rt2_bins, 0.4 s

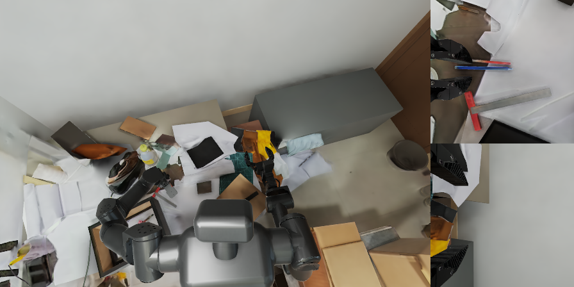R 490 -229 246, 96 15 -24, 16 -99 3, 105. L 382 331 27, 11 9 -99, -61 79 0, 26. Camera 28 21 1394, 41 -2 -91, -6 -100 -1

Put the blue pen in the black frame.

0 128 128 128 128 128 128 0 128 128 124 128 128 128 192
